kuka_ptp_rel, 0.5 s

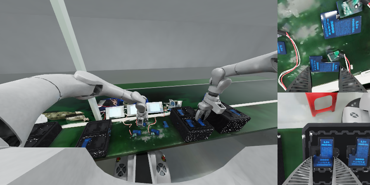R joints 34 -54 -151 -68 -76 63 -16, 225 -497 137, 0 0 -100, -10 99 0, 51. L joints -2 15 121 -83 35 -15 -47, 297 -16 18, 32 -7 -94, 21 98 0, 72. Base. Camera -240 25 654, 88 -1 -48, -1 -100 0

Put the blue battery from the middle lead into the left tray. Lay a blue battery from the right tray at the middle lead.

R: PTP_REL {A1 0.15, A2 -0.16, A3 -0.23, A4 -0.34, A5 0.01, A6 0.11, A7 0.14}
R: GRIP(40.2)
L: PTP_REL {A1 0.04, A2 -0.11, A3 -0.05, A4 -0.05, A5 -0.09, A6 0.09, A7 -0.22}
L: GRIP(65.5)
